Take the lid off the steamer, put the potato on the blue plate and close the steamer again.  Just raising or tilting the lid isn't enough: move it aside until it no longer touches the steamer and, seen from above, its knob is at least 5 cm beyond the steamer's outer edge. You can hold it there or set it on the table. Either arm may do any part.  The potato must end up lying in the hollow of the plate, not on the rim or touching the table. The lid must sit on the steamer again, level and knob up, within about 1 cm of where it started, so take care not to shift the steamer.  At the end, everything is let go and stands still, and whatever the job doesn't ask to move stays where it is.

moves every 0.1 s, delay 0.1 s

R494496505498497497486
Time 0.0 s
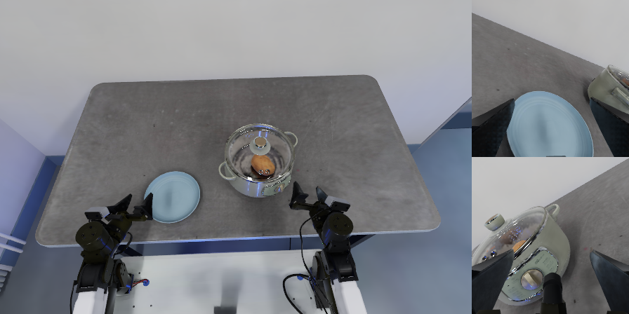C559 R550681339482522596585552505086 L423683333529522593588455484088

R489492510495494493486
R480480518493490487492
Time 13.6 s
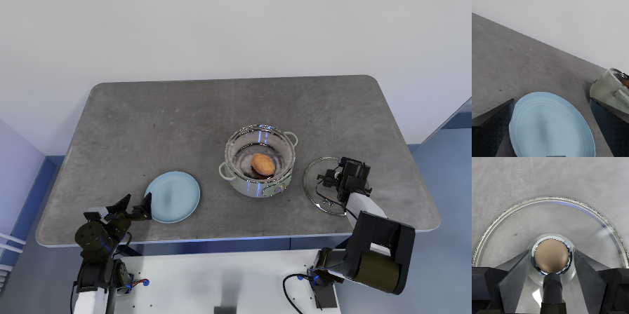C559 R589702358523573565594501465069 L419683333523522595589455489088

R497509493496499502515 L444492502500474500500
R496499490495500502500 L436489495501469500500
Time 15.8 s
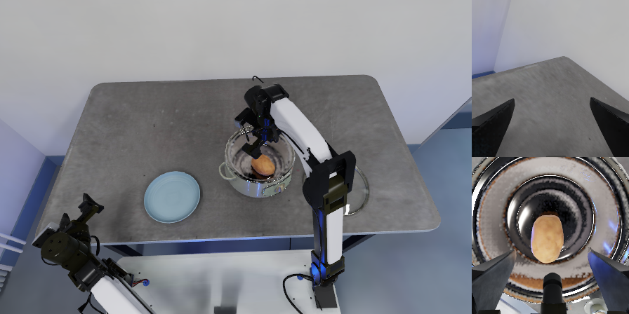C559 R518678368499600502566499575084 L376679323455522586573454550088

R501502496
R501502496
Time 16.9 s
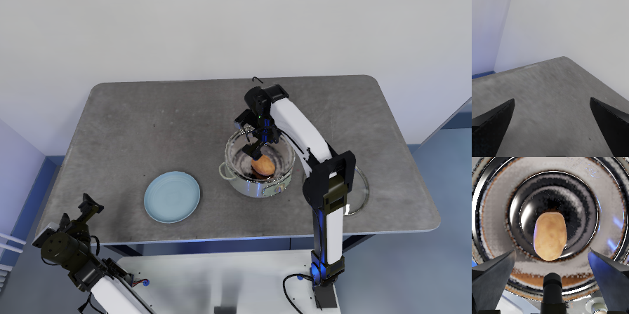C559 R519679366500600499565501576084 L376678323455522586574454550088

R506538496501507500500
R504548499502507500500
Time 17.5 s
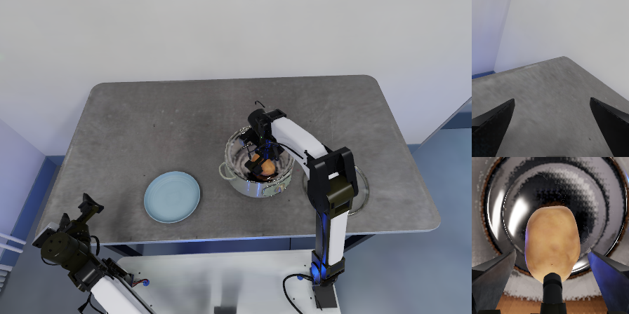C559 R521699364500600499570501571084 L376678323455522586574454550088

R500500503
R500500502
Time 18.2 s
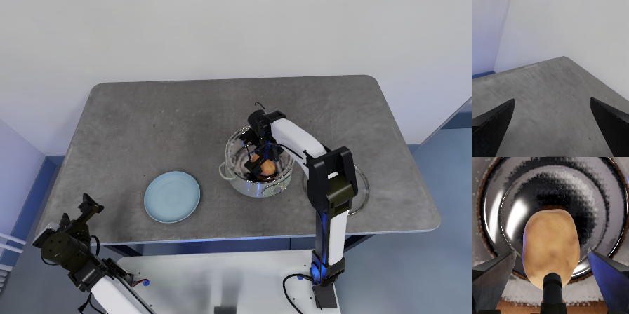C559 R521699364500600500571500571084 L376678323455522586574454550088

hold
R500500501500500500460
R500500501500500500460
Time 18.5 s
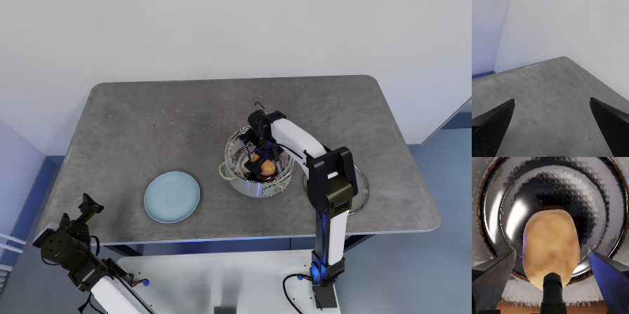C559 R521699364500600500571501570071 L376678323455522586574454550088

R500500500500500500460
R500500500500500500460
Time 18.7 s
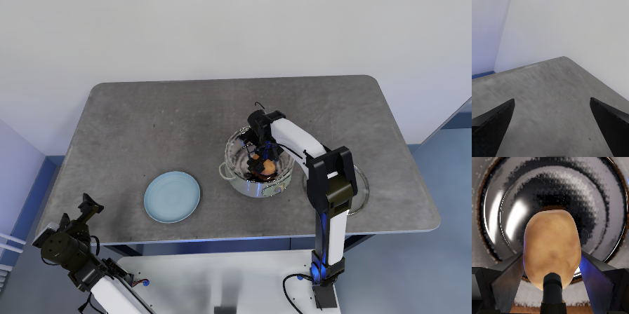C559 R521699364500600500571501570057 L376678323455522586574454550088

R500500500501500500460
R501500500500500500460
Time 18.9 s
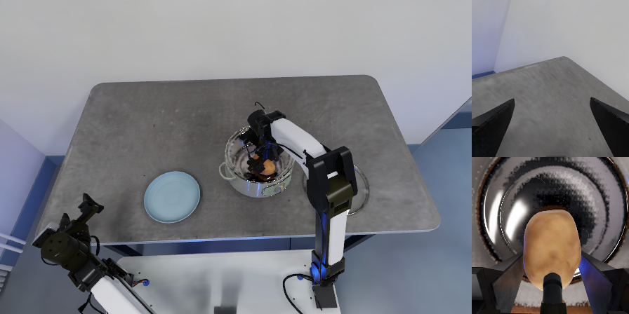C559 R521699365499600500571500570056 L376678323455522586574454550088

hold
hold
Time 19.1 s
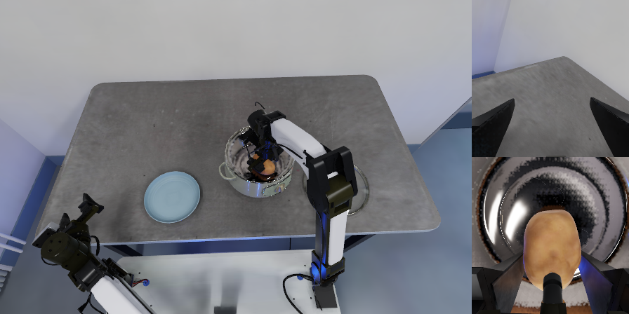C559 R521699364500600500571500570056 L376678323455522586574454550088

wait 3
R500488500502500500490
R500475500503500501490
R498454501506500502490
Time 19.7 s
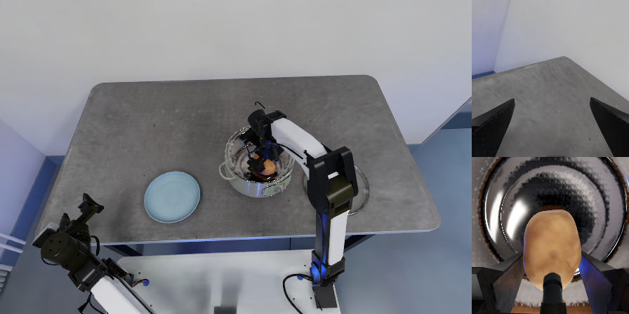C559 R521693365498600502571500570056 L376678323455522586574454550088

R497440500507500503490
R483440495507499503490
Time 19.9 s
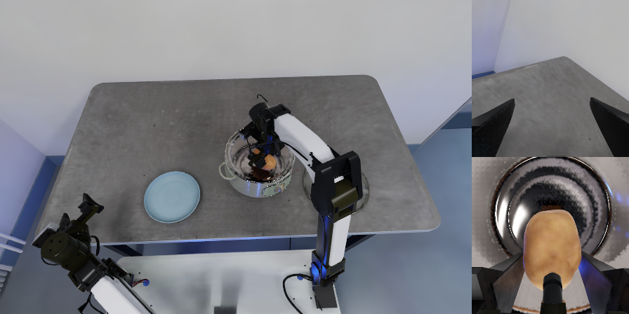C559 R520681365496600508571497570056 L376678323455522586574454550088

R469446489506498504490
R448469483505495506490
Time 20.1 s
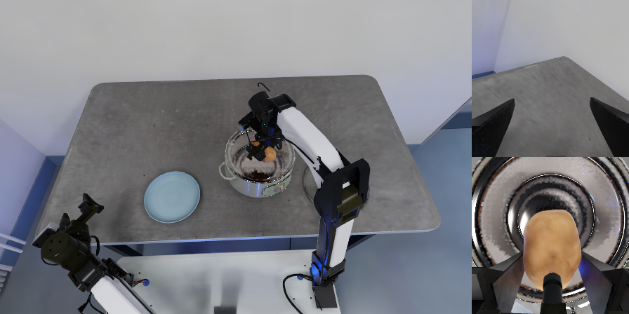C559 R513672363493599513569496572056 L376678323455522586574454550088

R437485482505493507490
R429499482505492508490
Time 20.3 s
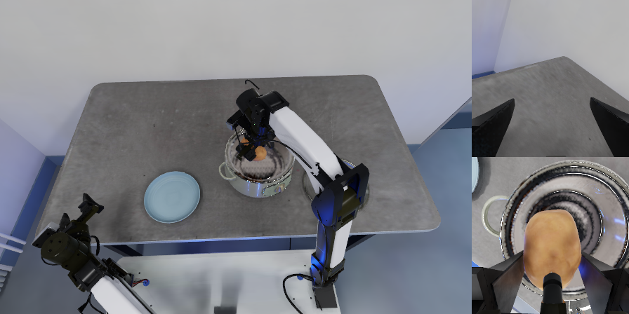C559 R504670359490599514566496575056 L376678323455522586574454550088

R426504485506492509490
R426506486506492510490
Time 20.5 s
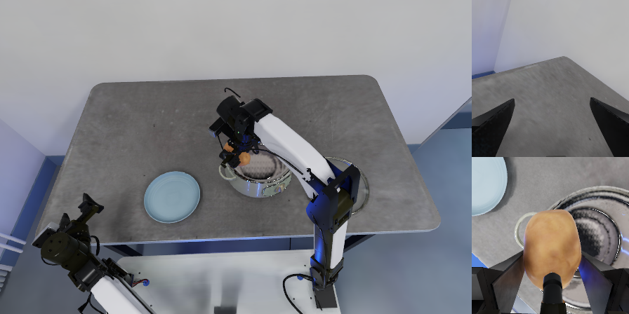C559 R491671355484597516561497579056 L376678323455522586574454550088

R425506487506492510490
R425506487507492510490
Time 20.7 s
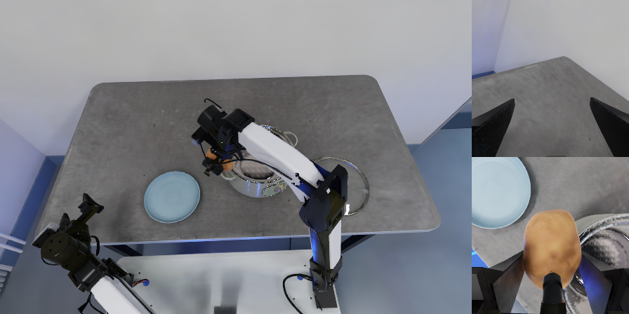C559 R474673350476595518555498584056 L376678323455522586574454550088

R425508486507492510490
R429518487506492509490
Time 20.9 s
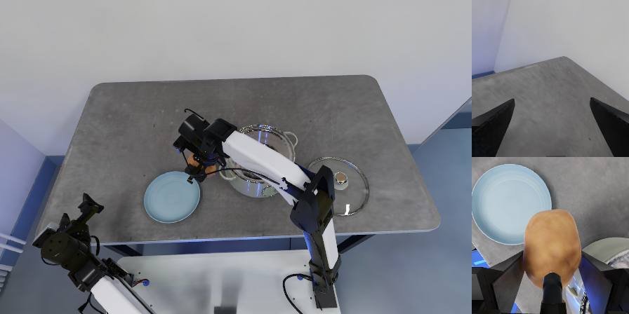C559 R463674347471594519551498586056 L376678323455522586574454550088

R433527489505492507490
R449540493500494498490
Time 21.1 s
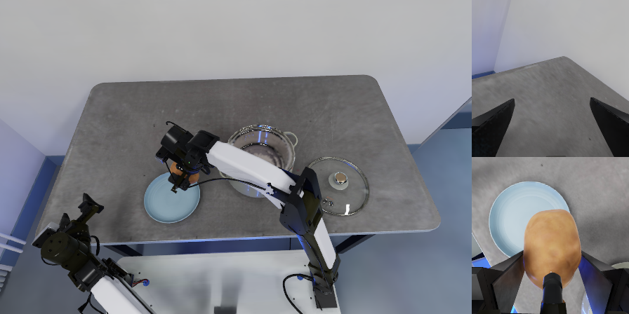C559 R448682343466592518544498590056 L376678323455522586574454550088

R462548495496495491490
R483544497495497489490
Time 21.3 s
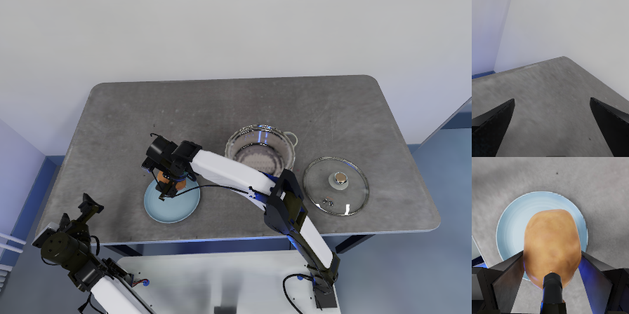C559 R442688342469594516542498591056 L376678323455522586574454550088

R496535498496498490490
R499515500499498495490
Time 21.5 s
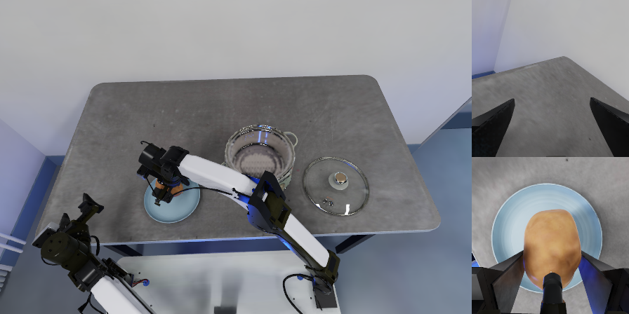C559 R442696342477597512541498591056 L376678323455522586574454550088

R499505501
hold
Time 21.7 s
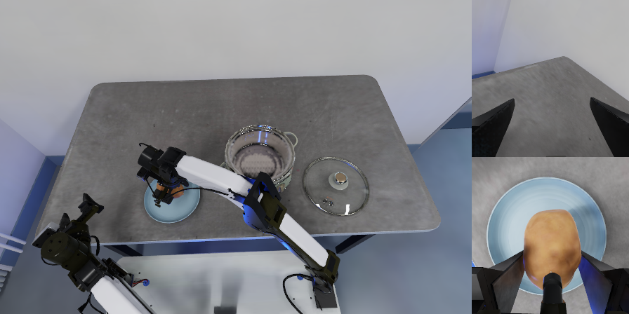C559 R442697342478597512540498591056 L376678323455522586574454550088

hold
hold
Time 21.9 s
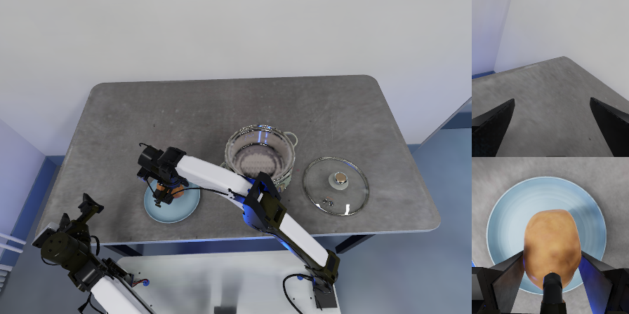C559 R442697342478597512540497592056 L376678323455522586574454550088

hold
hold
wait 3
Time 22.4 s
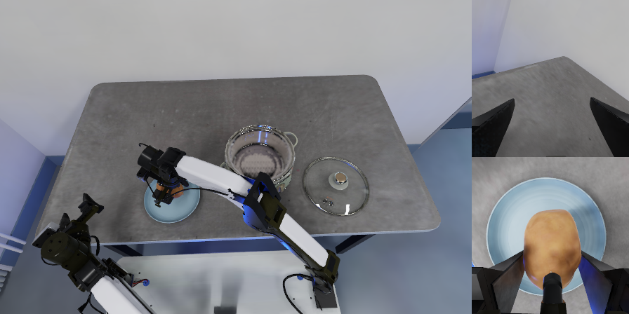C559 R442697342478597513540497592056 L376678323455522586574454550088

hold
R500514498
R500527496499500499490
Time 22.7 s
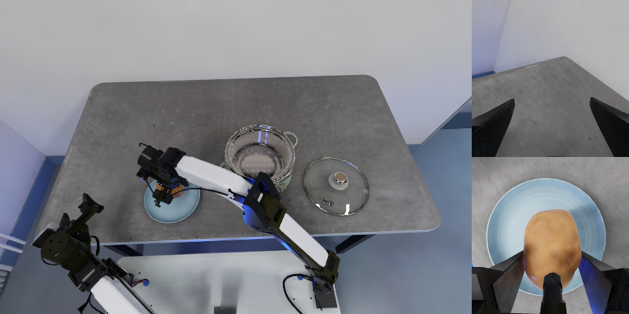C559 R442700341478597512540497592056 L376678323455522586574454550088

R499529496
R498523497500501500490
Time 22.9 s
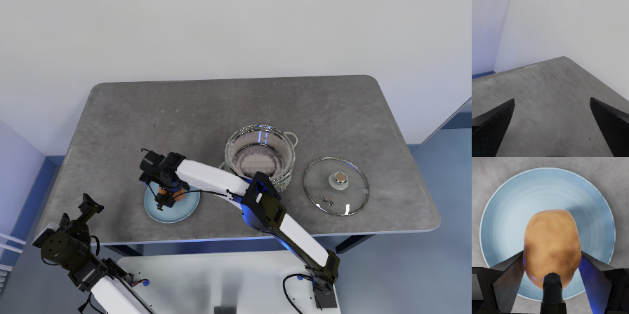C559 R442705340479597512539497592056 L376678323455522586574454550088

R498513499
R498505500
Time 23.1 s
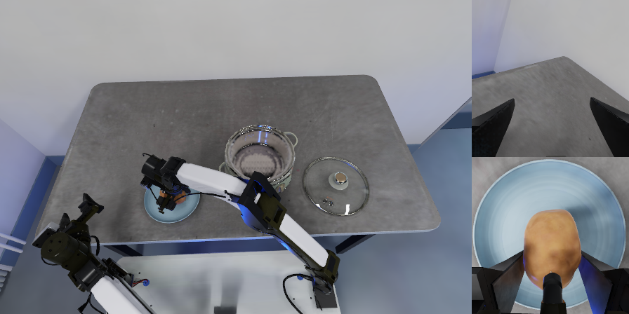C559 R442708340480597512539497592056 L376678323455522586574454550088

hold
hold
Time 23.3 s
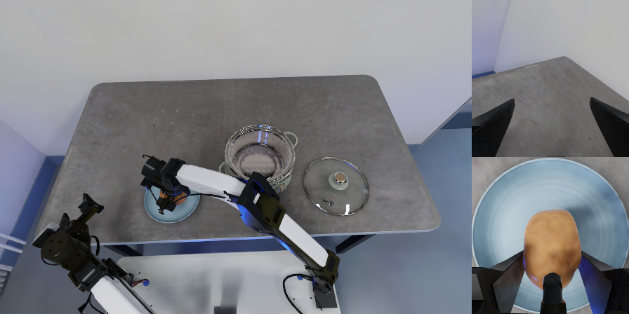C559 R442708340479597512539497592056 L376678323455522586574454550088

hold
R500500500499500500522
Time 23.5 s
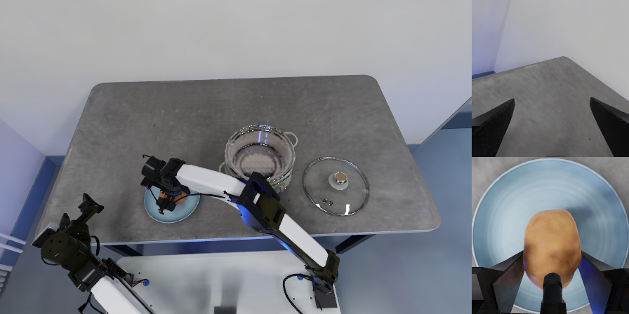C559 R442708340479597512539497592057 L376678323455522586574454550088

R500500501499500500522
R500500500499500500519
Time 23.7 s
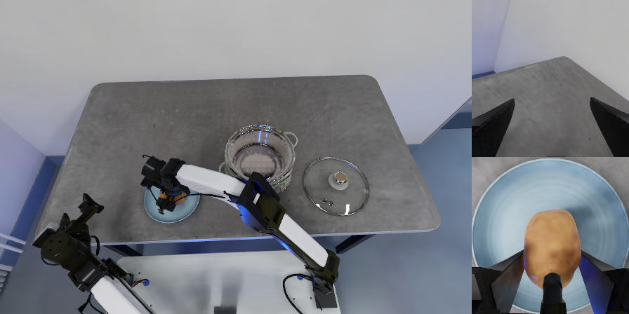C559 R442708340479597512540497592076 L376678323455522586574454550088

hold
hold
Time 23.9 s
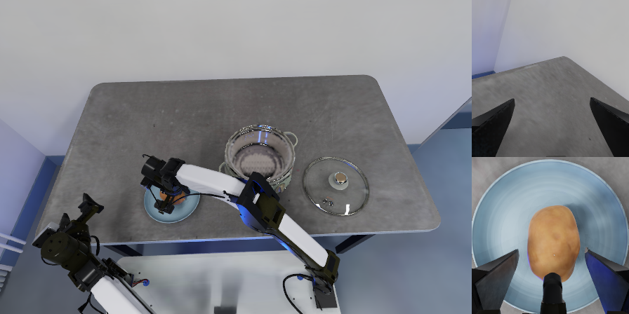C559 R442708340479597512540497592077 L376678323455522586574454550088

hold
hold
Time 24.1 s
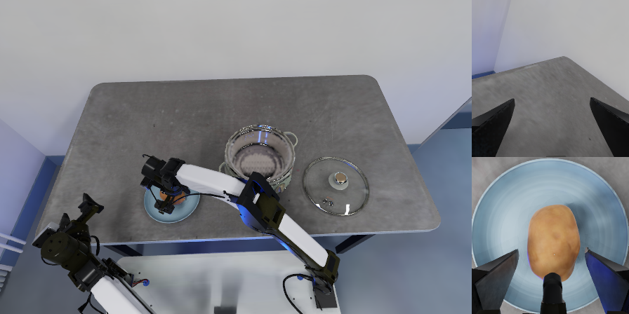C559 R442708340480597512540497592077 L376678323455522586574454550088

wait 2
R501488499
R502476498501500501500
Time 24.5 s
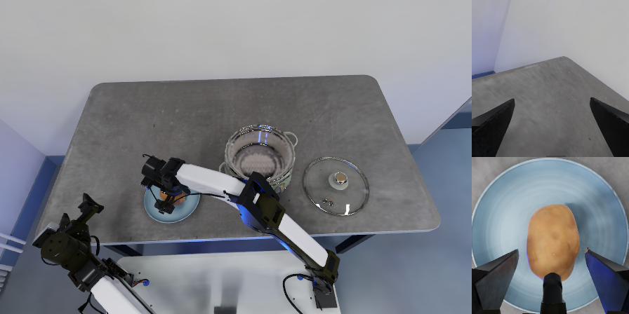C559 R442706340480597512540497592077 L376678323455522586574454550088

R504454497
R505438496
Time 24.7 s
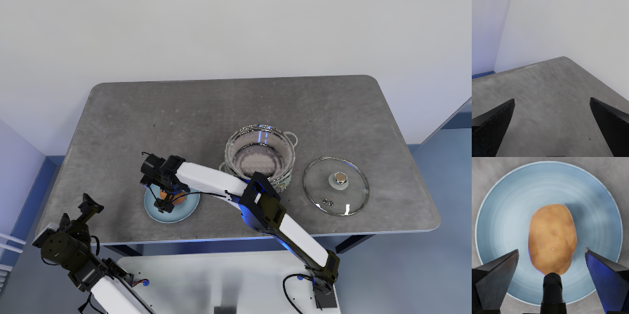C559 R442697340478597512540497592077 L376678323455522586574454550088

R505436495503504504500
R507444495504508504500
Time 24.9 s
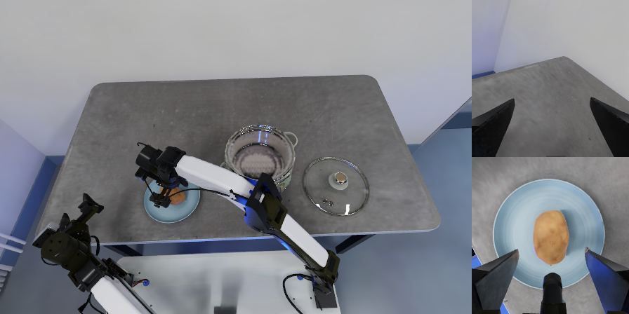C559 R443685339475596515542497591077 L376678323455522586574454550088

R511457497504511502500
R518466499503512500500
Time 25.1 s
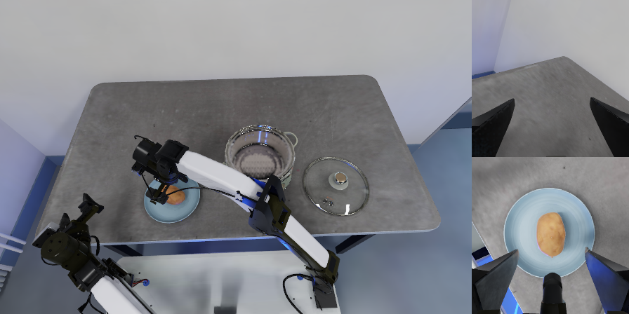C559 R443679339474595517546496589077 L376678323455522586574454550088

R541476501503515499500
R559481502504518500500
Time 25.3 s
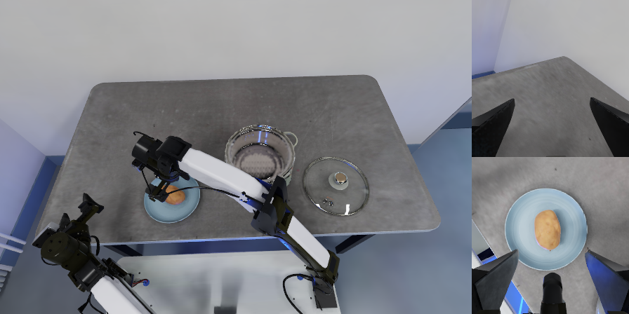C559 R453674338479596521555494583077 L376678323455522586574454550088

R568485504506520503500
R569489507508522505500
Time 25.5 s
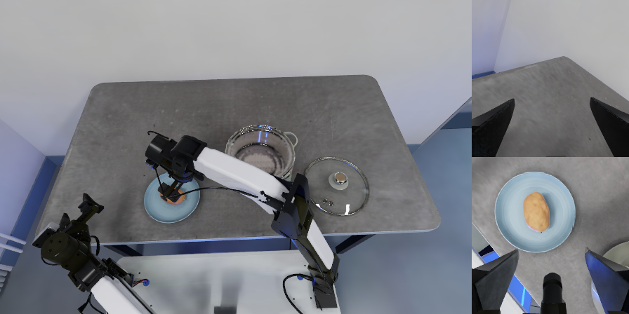C559 R467672339481595526565492575077 L376678323455522586574454550088

R570495506508522505500
R570495505508521505500
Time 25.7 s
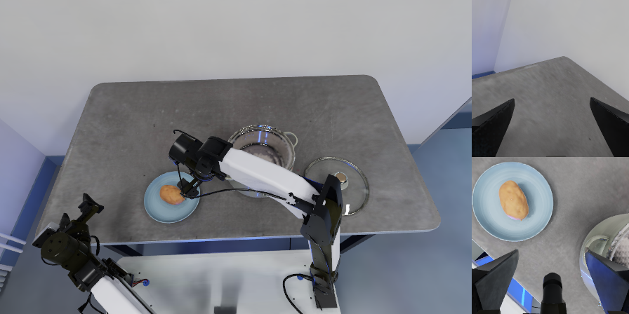C559 R478671340482593531573492568077 L376678323455522586574454550088

R570496506508521505500
R571496505509521504500
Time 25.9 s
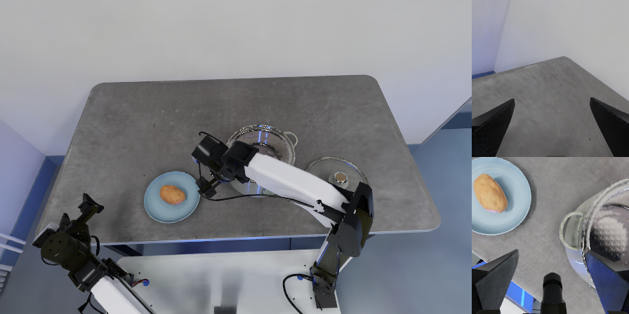C559 R491671340484592536581491558077 L376678323455522586574454550088

R572496505509521504500
R573496504508521504500
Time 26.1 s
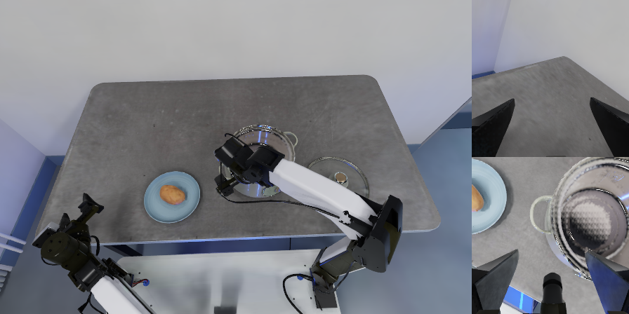C559 R509670342488589544590491543077 L376678323455522586574454550088

R573497504508521504500
R573497503508521503500
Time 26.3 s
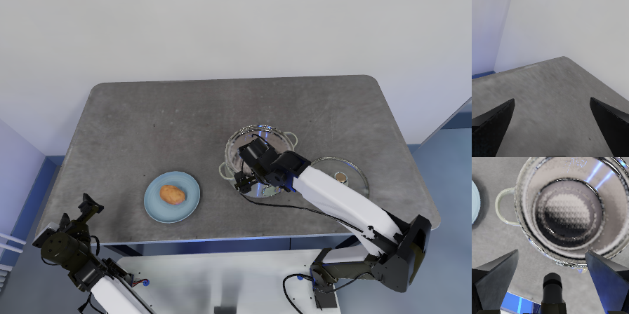C559 R519670342491588547594492533077 L376678323455522586574454550088

R573498503508520503500
R572499502508519502500
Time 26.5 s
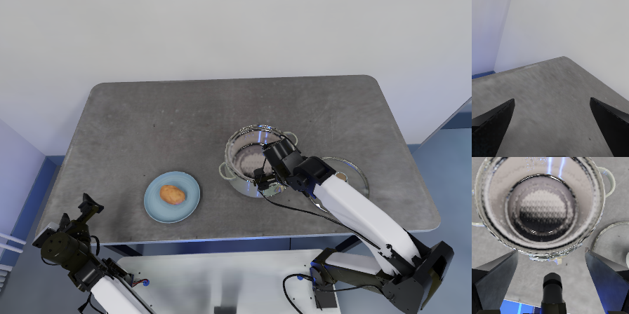C559 R537670344498585553599493514077 L376678323455522586574454550088

R570507501508518503500
R568513502508518503500
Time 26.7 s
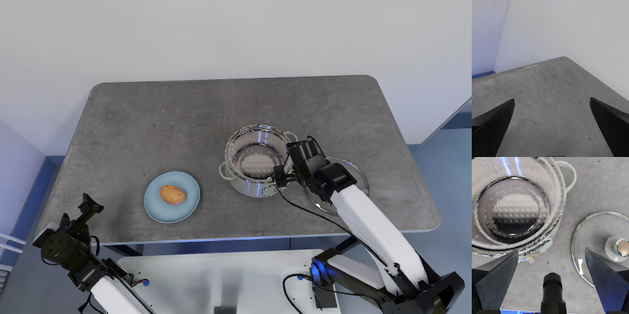C559 R548671344503583555600494504077 L376678323455522586574454550088

R565521502508518503500
R562526504509517502500
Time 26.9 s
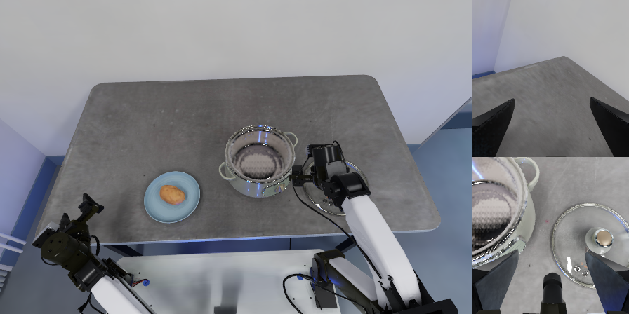C559 R561676345509582557599497490077 L376678323455522586574454550088

R556530504509516502500
R551530505509515502500
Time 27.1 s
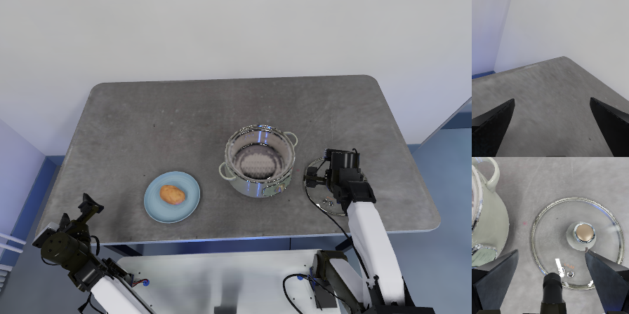C559 R573683345515580558597499477077 L376678323455522586574454550088

R537522506508510501500
R526514506507507500500
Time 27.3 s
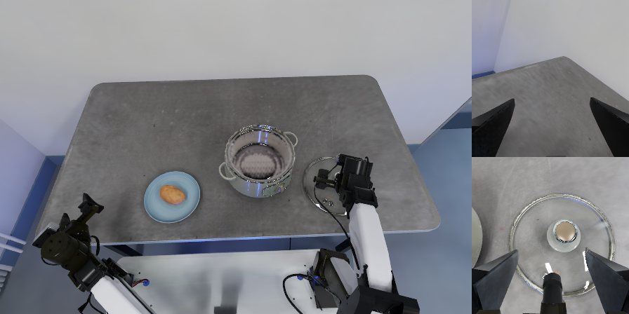C559 R582690345519579558595501467077 L376678323455522586574454550088

R513503506506503499500
R505498504504501499500
